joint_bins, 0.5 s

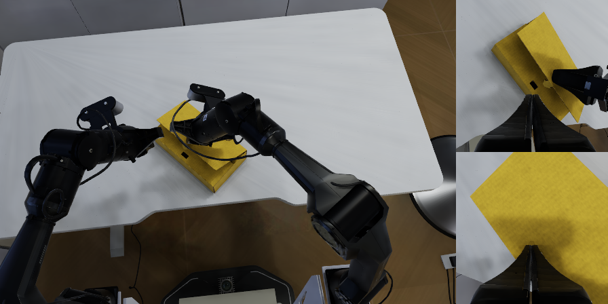R joints 36 111 -95 21 53 30, 353 52 119, 18 47 -86, -1 -88 -48, 0. L joints -17 79 -74 -16 61 -25, 314 135 198, 38 -31 -87, 12 -92 38, 0. Camera 31 -22 854, 36 -2 -93, -7 -100 -1

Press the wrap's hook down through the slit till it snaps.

130 130 129 126 126 131 0 128 128 128 128 128 128 0
